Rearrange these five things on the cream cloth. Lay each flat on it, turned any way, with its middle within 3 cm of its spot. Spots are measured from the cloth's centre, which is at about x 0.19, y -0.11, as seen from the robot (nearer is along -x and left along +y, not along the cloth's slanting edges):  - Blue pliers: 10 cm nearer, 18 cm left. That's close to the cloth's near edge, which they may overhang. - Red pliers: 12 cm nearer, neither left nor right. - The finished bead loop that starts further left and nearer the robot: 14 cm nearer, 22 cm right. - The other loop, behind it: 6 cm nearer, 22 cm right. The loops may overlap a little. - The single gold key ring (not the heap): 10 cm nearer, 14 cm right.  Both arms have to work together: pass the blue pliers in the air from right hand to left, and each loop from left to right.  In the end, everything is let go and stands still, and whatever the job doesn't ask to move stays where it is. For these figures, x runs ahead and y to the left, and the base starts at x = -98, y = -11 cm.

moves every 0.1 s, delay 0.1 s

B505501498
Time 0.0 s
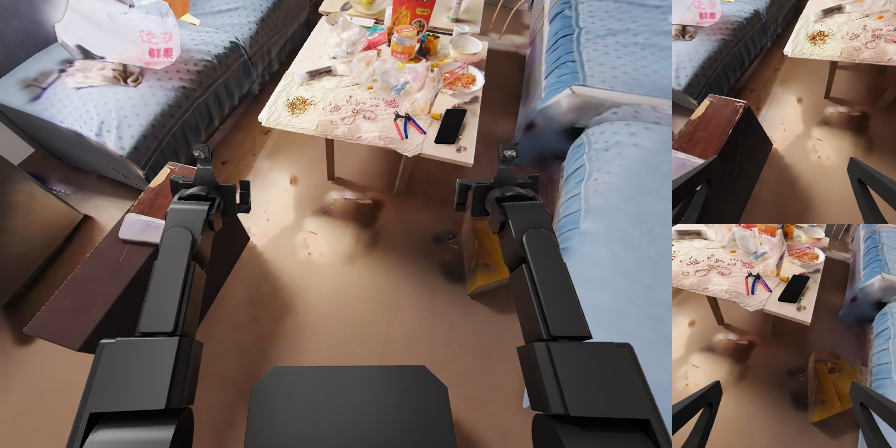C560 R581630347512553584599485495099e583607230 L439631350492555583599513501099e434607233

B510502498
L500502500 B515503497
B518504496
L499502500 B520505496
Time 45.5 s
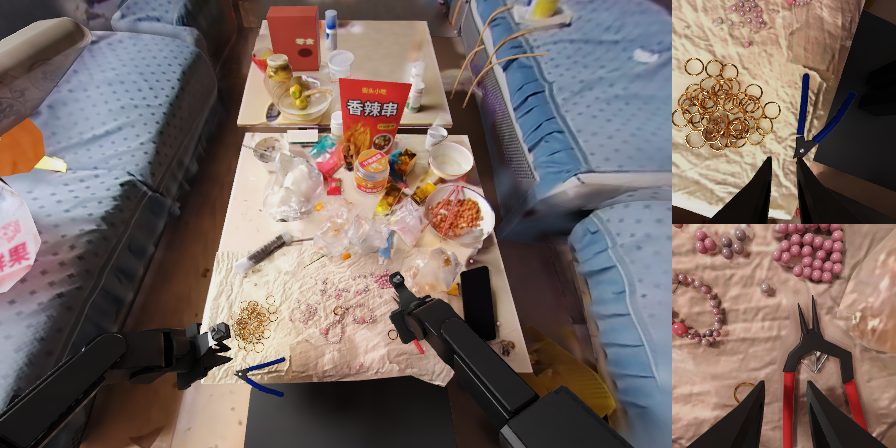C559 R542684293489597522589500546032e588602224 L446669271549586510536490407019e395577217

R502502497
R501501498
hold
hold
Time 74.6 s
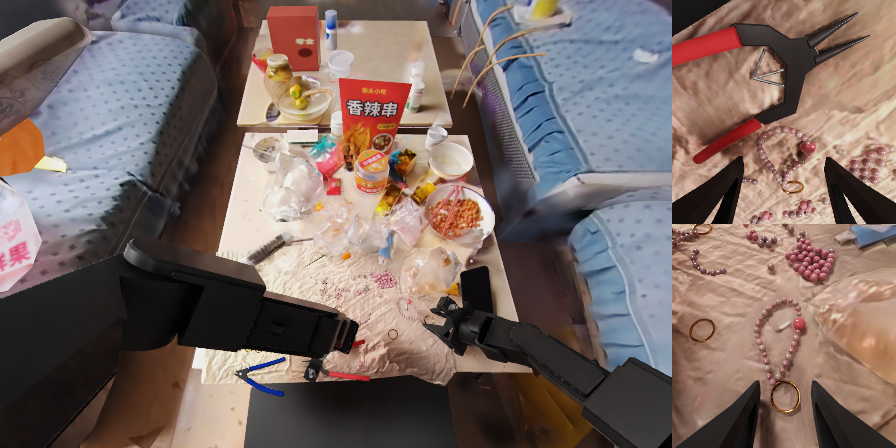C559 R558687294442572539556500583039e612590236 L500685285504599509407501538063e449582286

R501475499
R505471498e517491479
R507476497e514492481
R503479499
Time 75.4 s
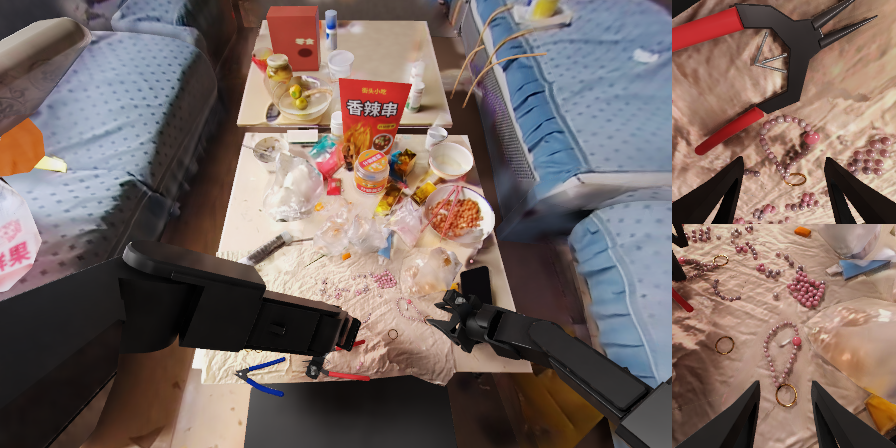C559 R558673294442571539555500583039e617587229 L501685286505599510407501538063e449582286

R504489497 L497502498
R505489496 L497501499
R505489497 L497501499
R504490497 L498501500
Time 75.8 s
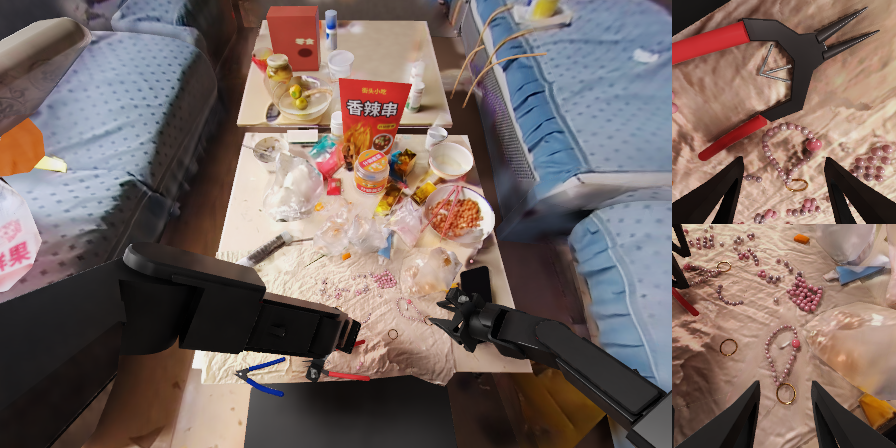C559 R558670294442571539555500583039e619586228 L501685285505599509408501538063e448582286

R503494498 L498500500
R503496497
R504498497
R504498497
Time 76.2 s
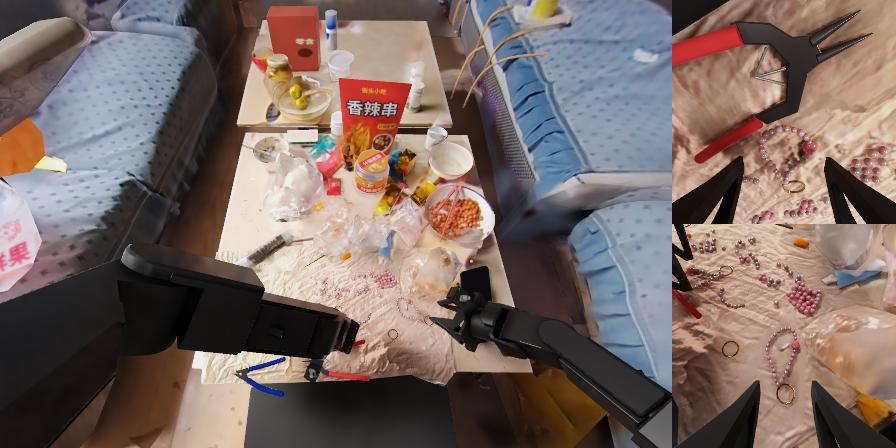C559 R558669294442571539555500583039e620585227 L500685286505599509407501538063e448583285

R504498497
R504498498
R503498498
R502498500
hold
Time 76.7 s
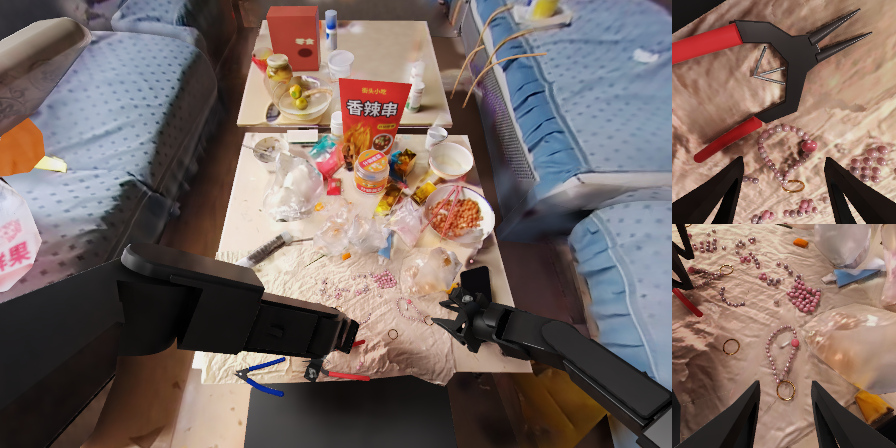C559 R559669294442571539555500583039e620584227 L500685286505599510407501538063e448583285

hold
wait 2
L499503499501495500500
L497506498501490500500
L498508495499491500500
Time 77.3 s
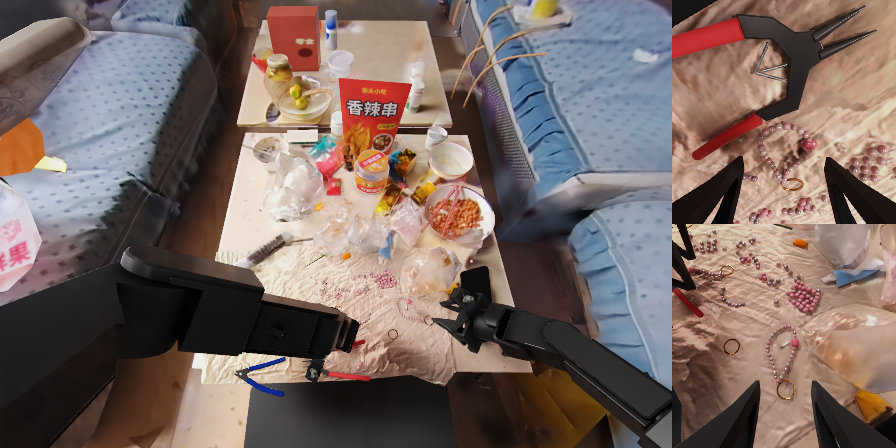C559 R559668293442571539555500583039e620584227 L501686285505599511405501532063e448584284

L496510498499494501500
L496507504500497501500
L499504503
L501502501
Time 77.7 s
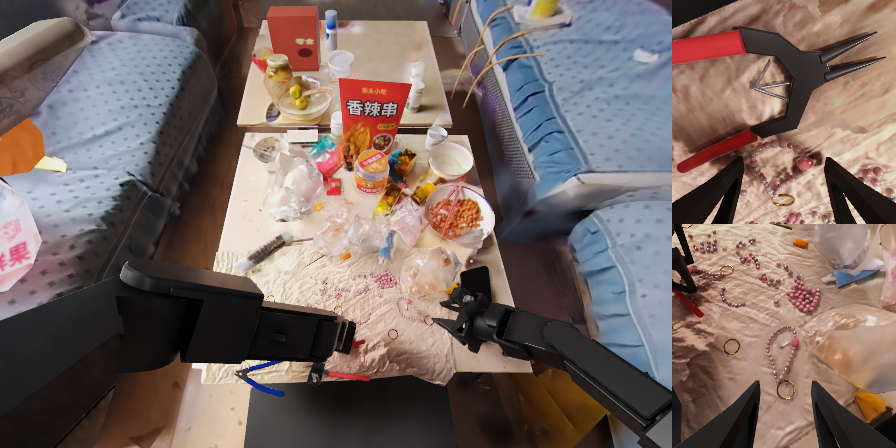C559 R559668293441571539555500583039e620584227 L498688285503599510404500528063e447586282

L502501500
L502501500
L502501500
L502501500500500500491
L503501500500500500491
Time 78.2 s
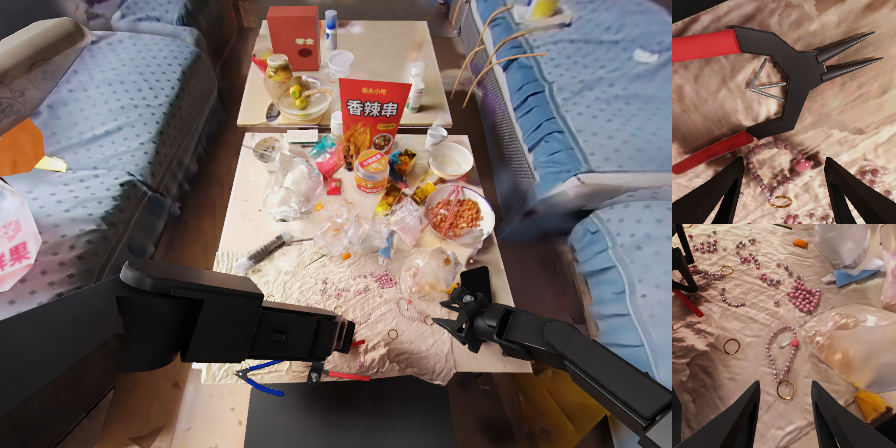C559 R559668293442571539555500583039e620584227 L498689285502599510404500527058e447586282

L503501499500500500490
L503501499500500499495
L502501499500500499488
L500501499500500500490
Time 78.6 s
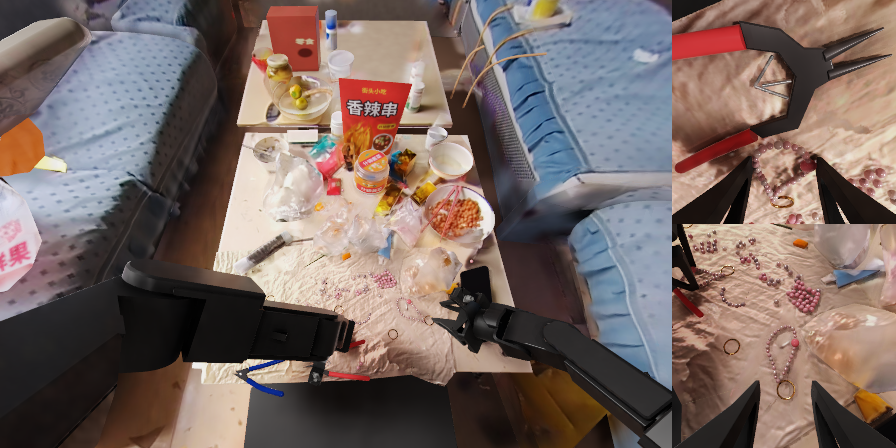C559 R559668293442571539555500583039e620584227 L499689285503599510404500527048e448586282

L500501499500500500491
L500501499500500500491
L500501499500500500491
R492499499500493500500 L500491499
R484496498500485500500 L501480499
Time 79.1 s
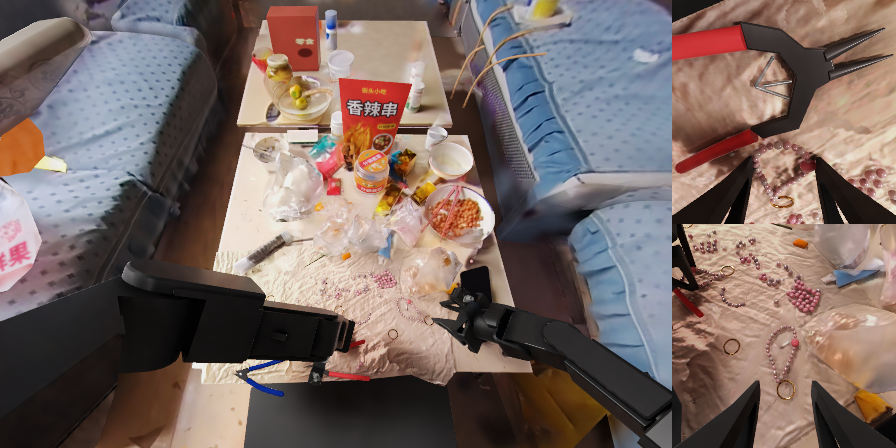C559 R558669292440571536553502585039e620584228 L498689285501599511404498527048e447585282

R481494502502482499500 L508468498500509498490
R482493508503483500500 L510460502501516498490
R488496505502488500500 L504468512503513499490
R488498503501488499500 L507470509502513499490
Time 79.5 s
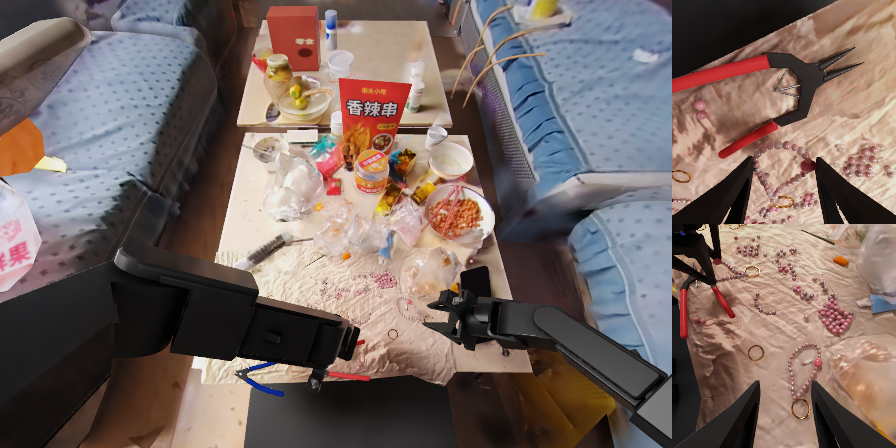C559 R551666292433570523533500594039e621583235 L503677282505599509408501539048e446581287

R485498500500484499500 L507469500502517500490
R488498504501489499500 L509472503503514499490
R488498507502489499500 L505483508502506499490
R483500499500484499500 L502493506e495499500
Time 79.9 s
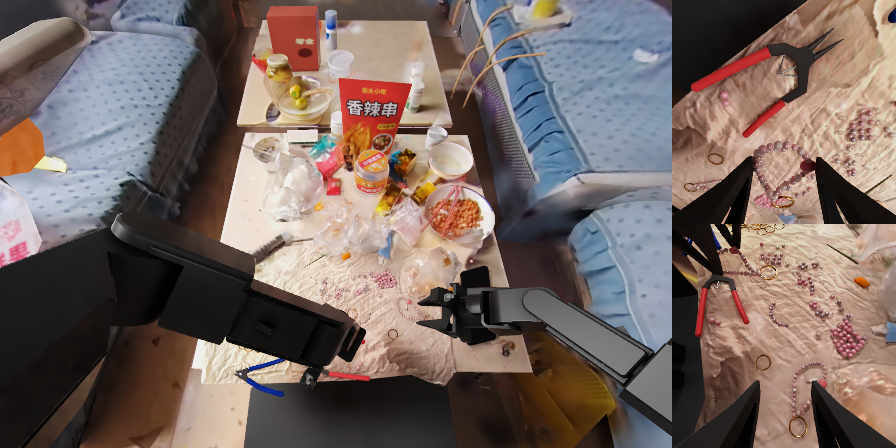C559 R546664290430571510515500599039e620583243 L503670280505600508414500551048e447576292

R480498503500482499505 L501495507e494501498
R477497508502482500505 L501497504
R475498506501482501500 L498499499
R476500503500481500500 L497499500
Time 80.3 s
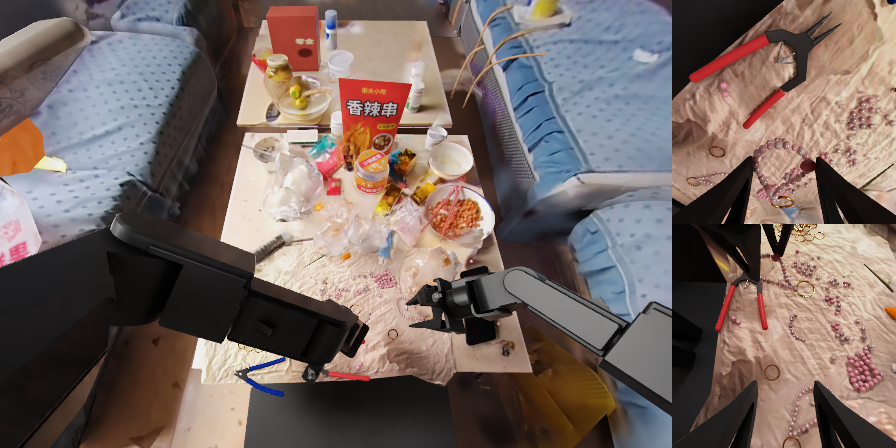C559 R539662290429570492488500599043e616582254 L505669282505599509415500553048e447576292

R478501506501482499500 L497499502
R477500508501482499500 L497500502
R478501508500481499500 L499499502e494504495
R477502509500481499500 Le494505495
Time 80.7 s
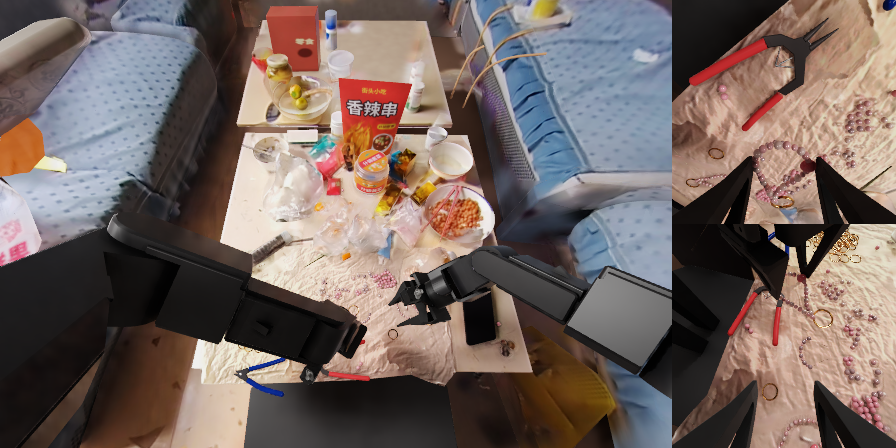C559 R531661290434570473462500592043e608581267 L504668283505599511416499554048e446576292

R479503511501482499500 L500502497
R480504510501482499500 L500502497
R482505510501482498500
R482505512501481498500
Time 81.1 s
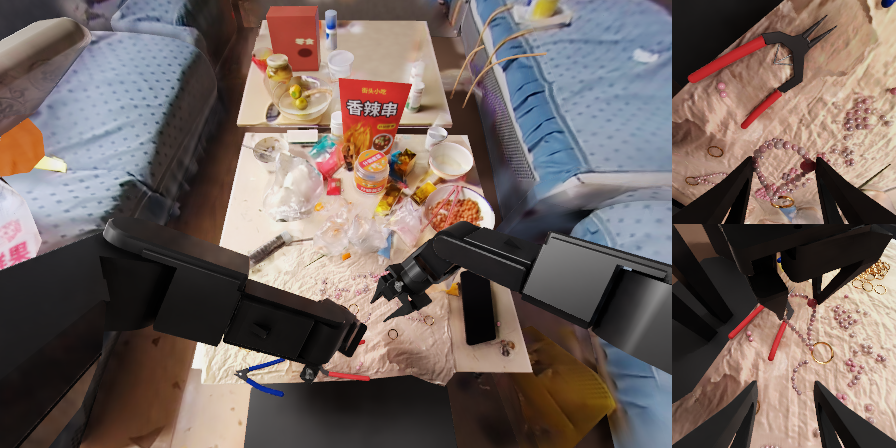C559 R523661292442569456439499580043e595578282 L504669282505599509415500553048e445577291

R483505513501482498500
R487505513502486497500
R491505511502489497500 L500500502
R497505509501494498500 Le495504495
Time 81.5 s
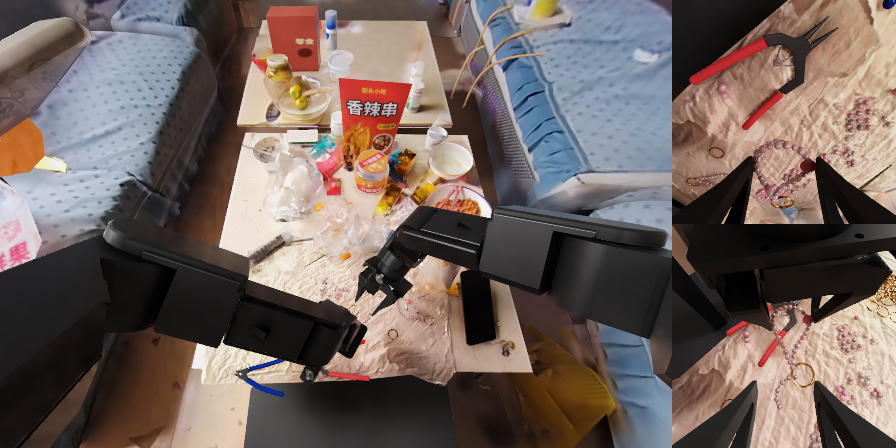C559 R517662294453569445424500565043e582575292 L504669282505599510415500553048e445577290

R497504510502495498500 Le495504495
R497503510502493498500 L498502498
R493502510502492498500
R491502511502492498500
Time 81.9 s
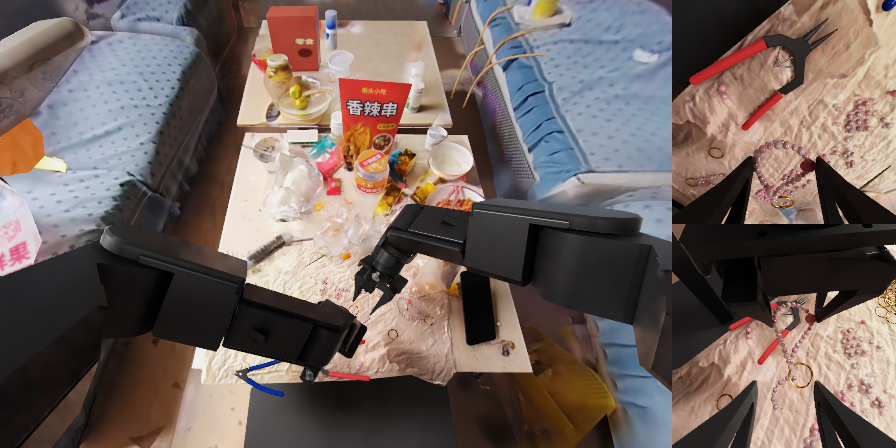C559 R515663295458569441419501559043e576573295 L504669282505599509415500552048e444578289

R492502510502493499500
R497502511503495498500
R500501509502497498500
R500501508
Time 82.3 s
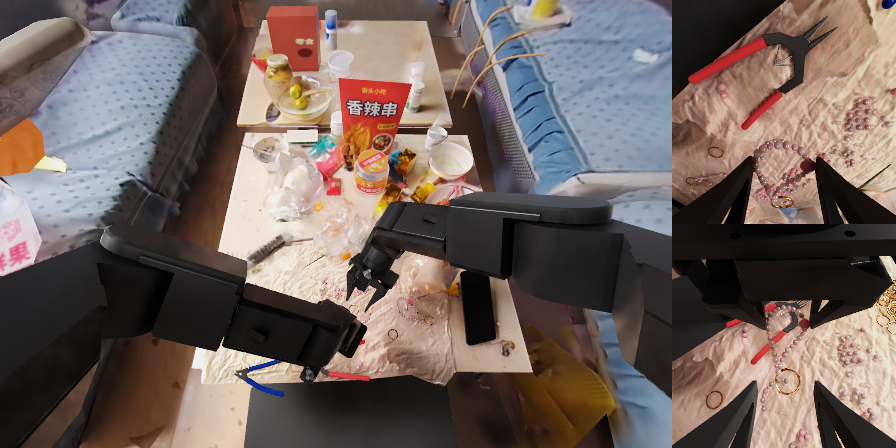C559 R513663296461569438415501553043e570572297 L504669282505599510415499553048e444578289

R499501508
R499500507
R499500507
R499500505
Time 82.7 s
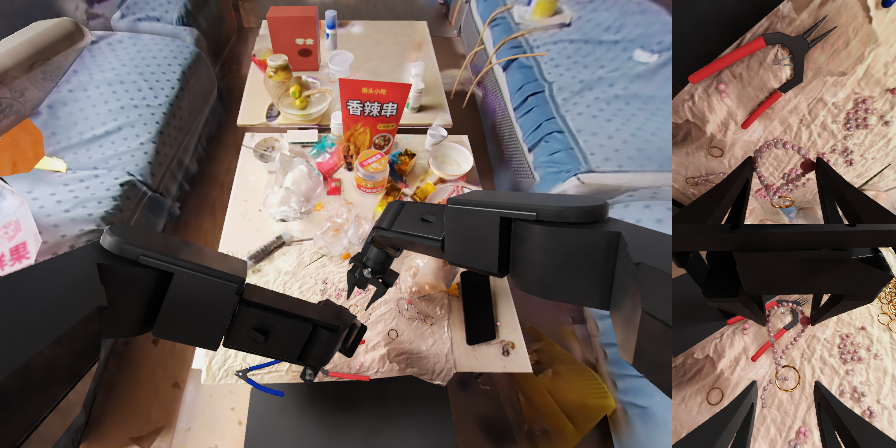C559 R513663297462569439415501553043e569572297 L504669282505599510415499553048e444578289

R499500503
hold
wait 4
R498505496500502500500
R497508492501503500500
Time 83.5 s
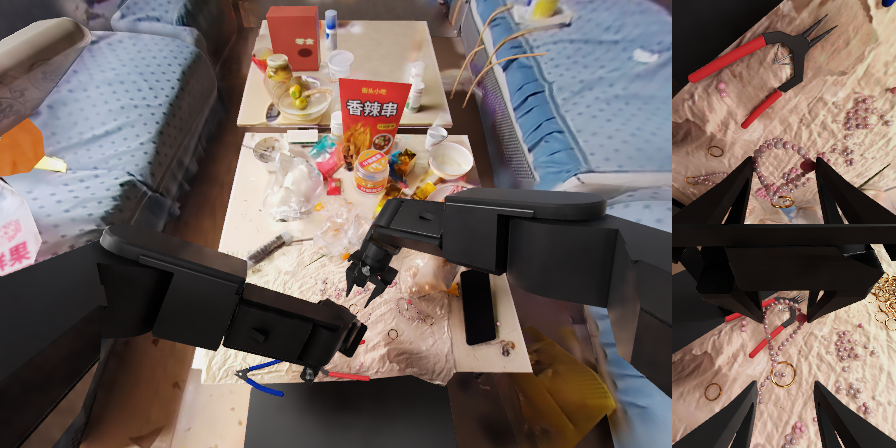C559 R513663298463571440415501552043e568572297 L504669283505599510415499553048e444578289

R496508490499503501500
R495507486497502502500
R496508488
R495507490
